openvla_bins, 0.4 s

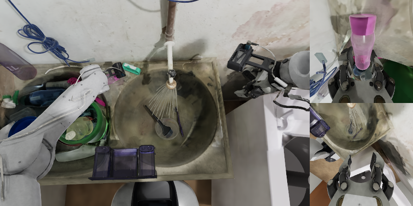R 269 -53 560, -30 9 95, 57 -78 25, 60. L -261 -104 899, -18 -10 98, 38 91 16, 47. Camera 854, 0 -30 -96

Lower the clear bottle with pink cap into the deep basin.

128 128 128 128 128 128 127 133 132 108 128 128 128 9
